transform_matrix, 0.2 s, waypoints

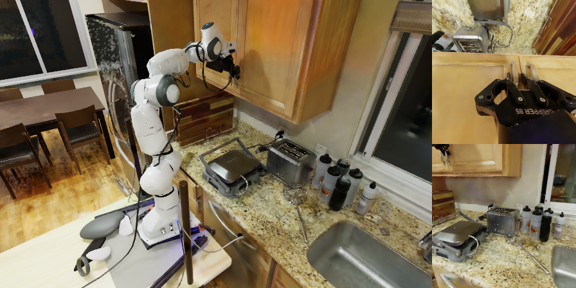R 622 251 611, 57 0 -82, 1 100 1, 31. Camera -319 -803 1060, 51 67 -55, 80 -60 0
matrix: -0.825 0.007 0.566 0.622 0.009 1.000 0.001 0.251 -0.566 0.006 -0.825 0.611; gripper: 0.031

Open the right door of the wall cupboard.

matrix: -0.824 0.007 0.566 0.622 0.009 1.000 0.001 0.250 -0.566 0.006 -0.824 0.611; gripper: 0.000
